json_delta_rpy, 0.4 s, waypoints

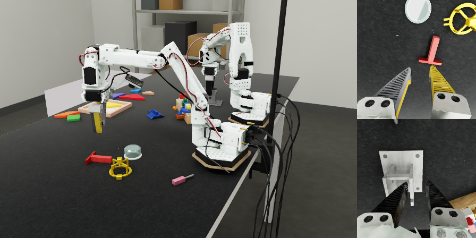R 155 -242 48, 1 1 -100, -21 98 1, 17. L 232 220 79, 3 1 -100, -41 91 0, 19. Camera -224 738 340, 42 -84 -35, -89 -45 0

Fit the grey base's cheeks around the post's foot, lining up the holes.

{"right": {"position": {"x": 0.7, "y": 0.1, "z": -0.9}, "rotation": {"roll": -0.3, "pitch": -0.4, "yaw": 0.0}, "grip": 0.00}, "left": {"position": {"x": 0.3, "y": 0.1, "z": 0.0}}}
